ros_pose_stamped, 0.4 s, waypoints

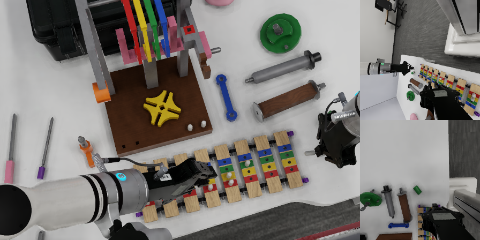R 260 -216 57, -1 13 -99, -100 1 1, 3. L 261 -10 102, 8 -75 -65, -19 63 -75, 18. Camera 110 69 822, 32 -9 -94, -27 -96 0
right_pose: {position: {x: 0.2601, y: -0.2162, z: 0.0566}, orientation: {x: -0.703, y: 0.708, z: 0.050, w: 0.042}}
right_gripper: {position: 0.0030}
left_pose: {position: {x: 0.2610, y: -0.0103, z: 0.1017}, orientation: {x: 0.105, y: -0.903, z: 0.417, w: 0.005}}
left_gripper: {position: 0.0178}

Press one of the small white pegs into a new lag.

right_pose: {position: {x: 0.2511, y: -0.1224, z: 0.0652}, orientation: {x: -0.532, y: 0.826, z: 0.159, w: 0.096}}
right_gripper: {position: 0.0000}
left_pose: {position: {x: 0.2611, y: -0.0104, z: 0.1019}, orientation: {x: 0.104, y: -0.903, z: 0.417, w: 0.005}}
left_gripper: {position: 0.0164}
